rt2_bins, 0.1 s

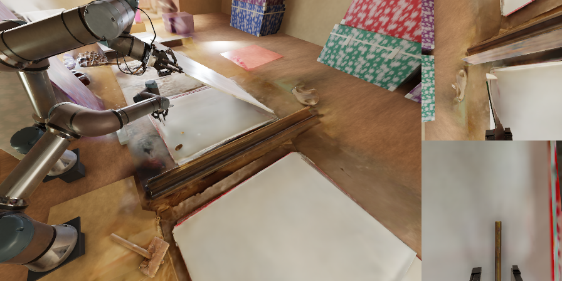R 619 412 22, 0 0 -100, -100 0 0, 30. L 727 121 515, 81 -5 -58, -58 4 -82, 10. Camera 492 -586 845, 33 56 -76, 87 -50 1

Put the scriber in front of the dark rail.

0 128 128 127 128 128 128 169 128 128 128 128 128 128 255
